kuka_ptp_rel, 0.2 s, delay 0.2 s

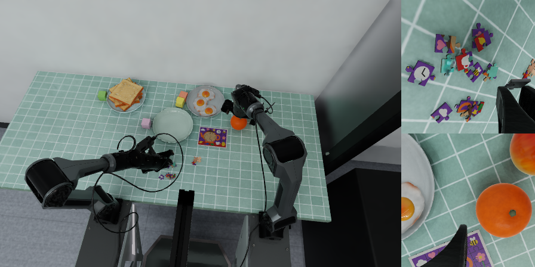R joints 24 112 -87 -13 60 53, 404 -168 101, 23 -10 -97, -40 -92 0, 99. L joints -40 76 -22 -52 12 -20, 185 108 55, 29 -44 -85, 41 -75 52, 14. Camera -153 -37 979, 46 3 -89, 9 -100 2

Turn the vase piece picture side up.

R: GRIP(99.8)
L: PTP_REL {A1 -9.64, A2 7.52, A3 -1.21, A4 -5.31, A5 -15.41, A6 5.48}
L: GRIP(12.3)
